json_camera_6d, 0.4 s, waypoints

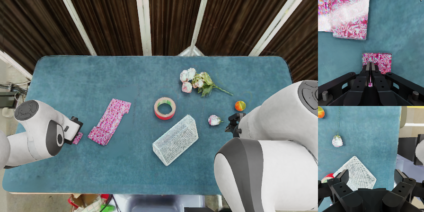R 212 117 542, -2 38 92, 0 92 -38, 85. L -386 126 839, 0 35 94, -39 86 -32, 1. Camera 851, 0 -35 -94
{"right": {"position": [0.212, 0.117, 0.542], "rotation": [1.000, 0.004, 0.017, 0.003, 0.923, -0.384], "gripper": 0.085}, "left": {"position": [-0.386, 0.126, 0.839], "rotation": [0.922, 0.364, -0.132, -0.387, 0.863, -0.324], "gripper": 0.001}}

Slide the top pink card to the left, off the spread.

{"right": {"position": [0.212, 0.117, 0.542], "rotation": [1.000, 0.004, 0.017, 0.003, 0.923, -0.384], "gripper": 0.085}, "left": {"position": [-0.425, 0.136, 0.836], "rotation": [0.917, 0.373, -0.138, -0.398, 0.858, -0.326], "gripper": 0.000}}
